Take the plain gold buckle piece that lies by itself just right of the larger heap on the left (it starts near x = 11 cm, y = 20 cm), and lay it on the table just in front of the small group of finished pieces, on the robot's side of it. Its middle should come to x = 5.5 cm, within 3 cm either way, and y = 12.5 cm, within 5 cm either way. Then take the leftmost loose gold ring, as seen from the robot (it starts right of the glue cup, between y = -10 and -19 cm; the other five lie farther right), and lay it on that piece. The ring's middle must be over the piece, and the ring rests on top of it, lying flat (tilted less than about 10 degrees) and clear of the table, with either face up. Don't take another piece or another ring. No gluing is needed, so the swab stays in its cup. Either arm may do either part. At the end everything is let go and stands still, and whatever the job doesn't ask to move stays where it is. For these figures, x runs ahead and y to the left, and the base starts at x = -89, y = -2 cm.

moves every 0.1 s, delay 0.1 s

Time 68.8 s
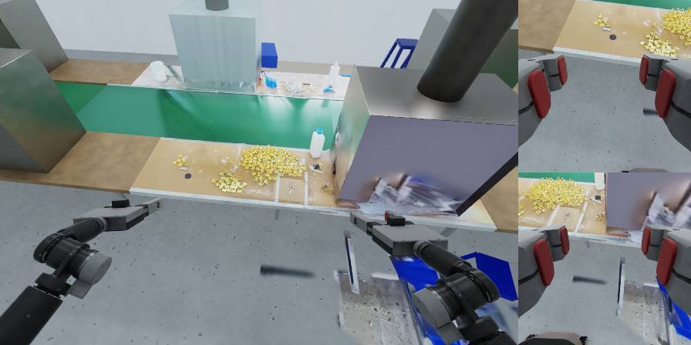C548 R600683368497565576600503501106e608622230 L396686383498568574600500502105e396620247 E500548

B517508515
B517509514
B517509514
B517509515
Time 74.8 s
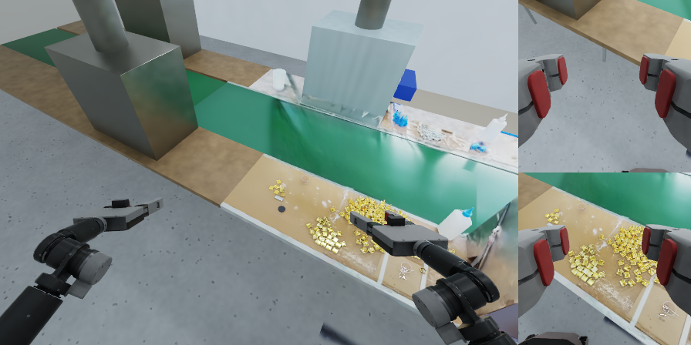C548 R594690370496565575600503502106e603629232 L391693384498568573600500503105e391628247 E500548

B517508515
B513506511
B509504506
B505502503
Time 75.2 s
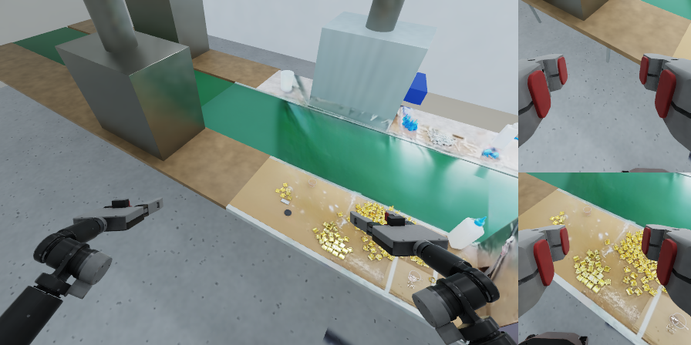C548 R595687362497565576600503501106e603627223 L392690377498568574600500502105e391625241 E500548

hold
hold
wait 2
R504481506495507500472
R509463513490513500472
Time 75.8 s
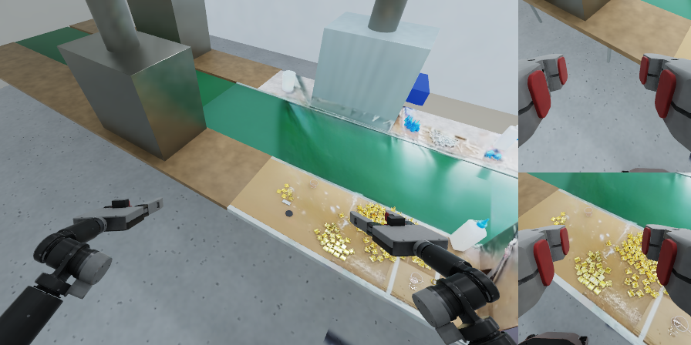C548 R601687365499567574600503499091e607626231 L396690380498568574600500502105e396625244 E500548

R507455518490514501474e489490571
R506453520491514501472e490480577
R508452521491514500468
R508453519490514500475
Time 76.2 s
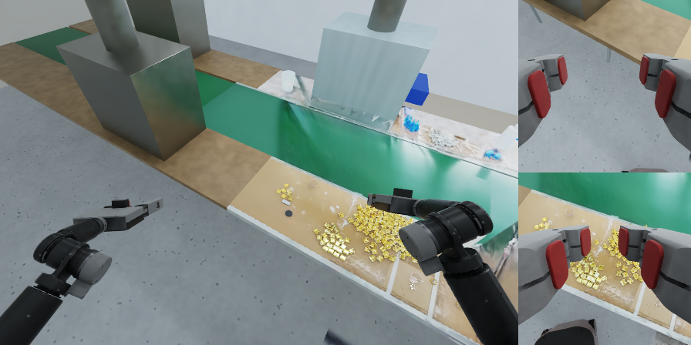C548 R605669372513578561597501477029e601621257 L396690380498568574600500503105e396625244 E500548

R500471513495507501509
R499489506
hold
hold
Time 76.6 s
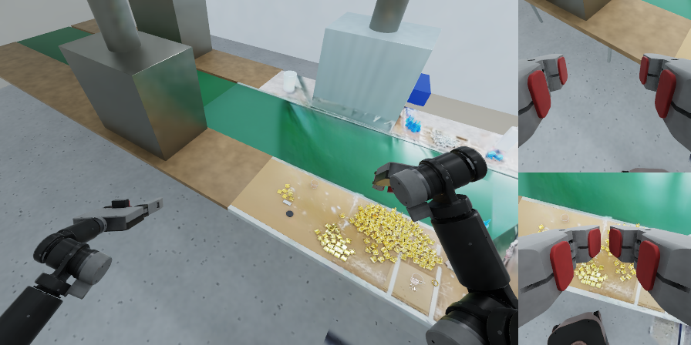C548 R606659376518582554595500468021e595612273 L396690380498568574600500503105e396625244 E500548

hold
hold
hold
hold
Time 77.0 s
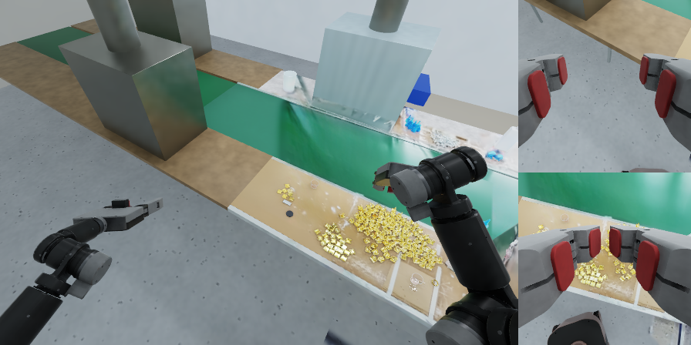C548 R606659376518582554595500468020e595612273 L396690380498568574600500503105e396625244 E500548

hold
hold
hold
hold
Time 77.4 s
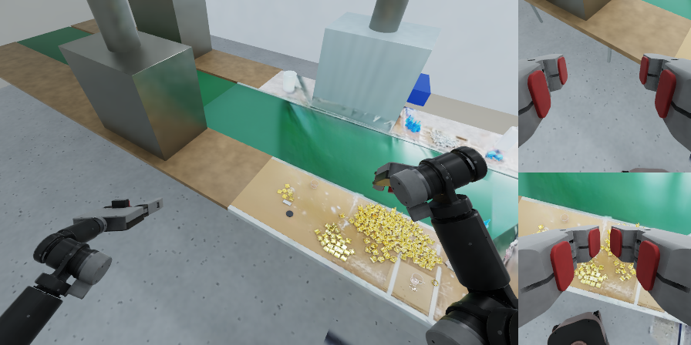C548 R606659376518582554595500468021e595612273 L396690380498568574600500503105e396625244 E500548

hold
hold
hold
hold
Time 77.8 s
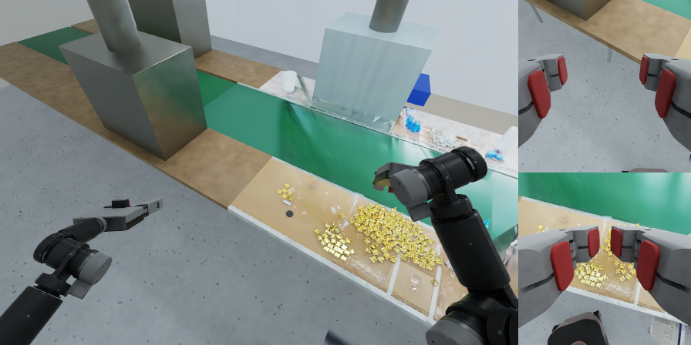C548 R606659376518582554595500468021e595612273 L396690380498568574600500503105e396625244 E500548

hold
hold
hold
hold
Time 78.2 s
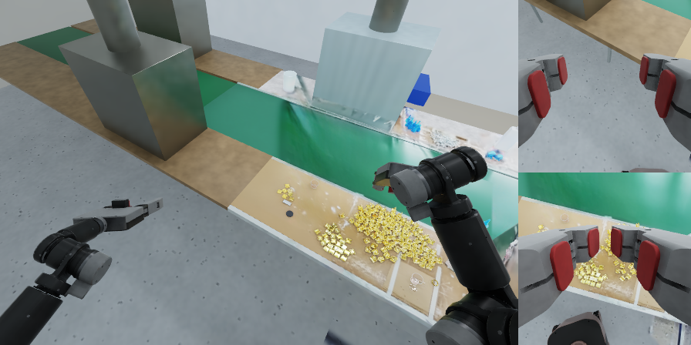C548 R606659376518582554595500468022e595612273 L396690380498568574600500503105e396625244 E500548

hold
hold
hold
R500507500e500508499 L500507500e500507500
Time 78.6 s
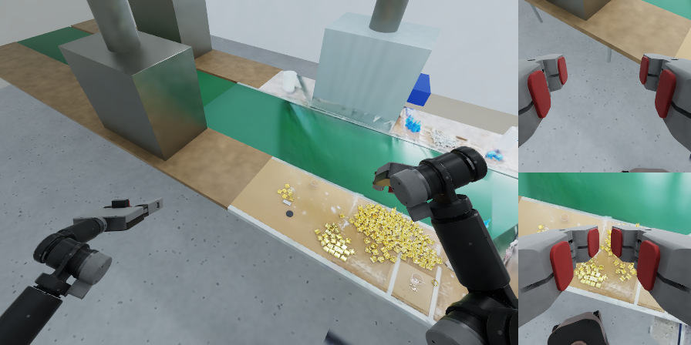C548 R606659376518582554595500468023e595612273 L396690380498568574600500503105e396625244 E500548

R500514500e500515499 L500514500e500514500
R500518500e500519499 L500518500e500518500
R501518500e500519498 L501518500e500518500
R501518500e500519498 L501518500e500518500
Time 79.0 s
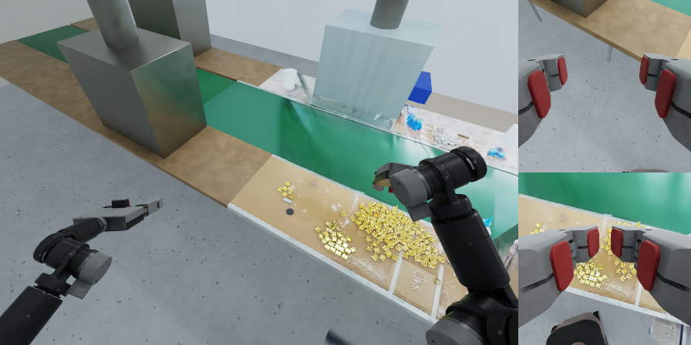C548 R606657375519582553594500466023e594610273 L397688383499568574600500501105e394623247 E500548

R501518499e500519498 L501517500e500518500
R500518499e500519498 L500518500e500518500
R500518500e501519499 L500518501e500518501
R501518500e501519499 L500518501e500518501
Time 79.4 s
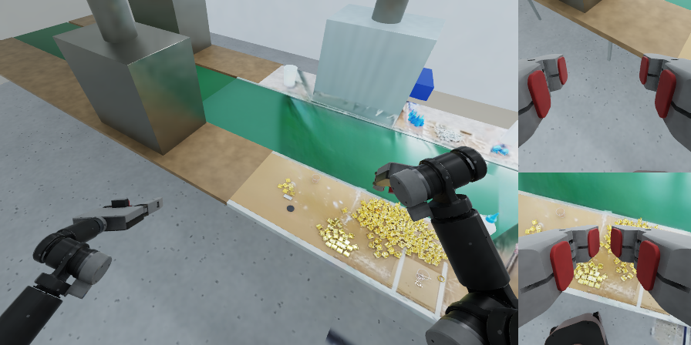C548 R600656378519582554594500467023e588609276 L390687384498568574600500502105e389622248 E500548

R501518500e500519499 L501518500e500518500
R500518500e500518499 L501518500e500518500
R500518500e500519499 L501518500e500517500
R501517500e500519499 L500518500e500518500
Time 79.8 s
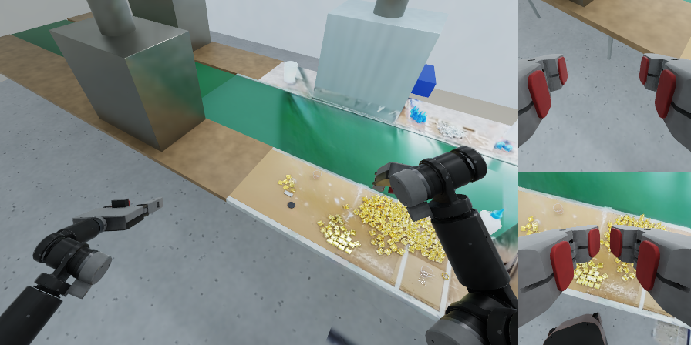C548 R605658375518582554595500467023e594610273 L395688380498568574600500503105e394623244 E500548

R501518499e500519499 L500518500e500518500
R500518499e501519498 L501518500e500518500
R500518500e501518499 L500518500e500517500
R501518500e500518499 L500518501e500517501
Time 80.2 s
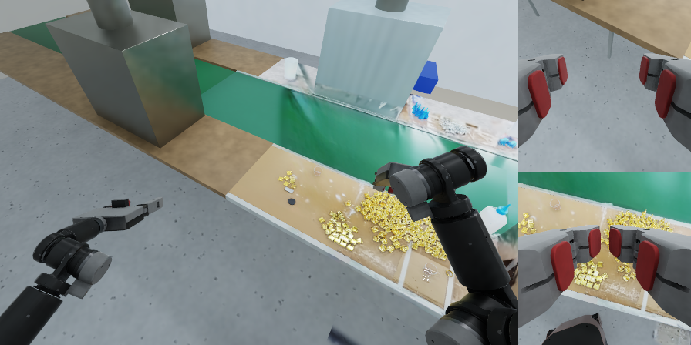C548 R600658380518582554595500468022e590611278 L390688384498568574600500503105e391624247 E500548

R501518499e500519499 L501518501e500518501
R500518500e500519499 L501518500e500518500
R500518500e500519499 L500518500e500518500
R501518499e500519499 L500518500e500518500
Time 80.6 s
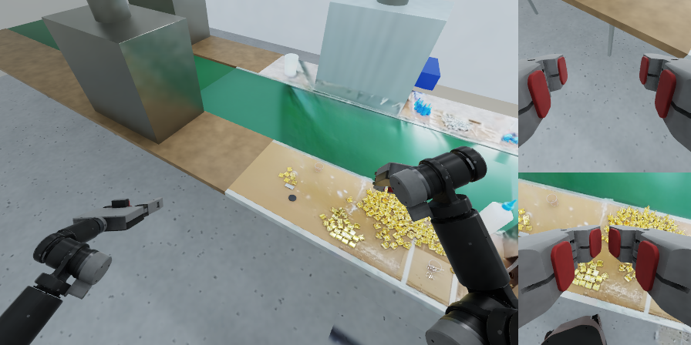C548 R605656372518582554595500468021e595608270 L396686375498568574600500503105e396621238 E500548

R501518500e501519499 L500518500e500518500
R500518500e501518499 L501518500e500518500
R501518500e500519498 L501518501e500517501
R501518500e500519499 L501518501e500518501
